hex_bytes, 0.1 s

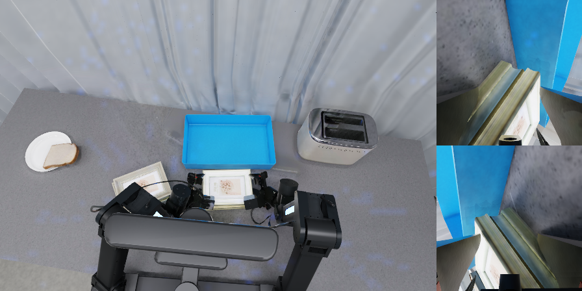R 152 958 308, -51 59 63, 22 80 -56, 72. L -55 955 306, 45 57 69, 18 -81 56, 73. Camera 1000, 1 90 44, 100 -2 0

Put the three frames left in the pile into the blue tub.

74B7E48277D671084223775185281481D7277CF22E
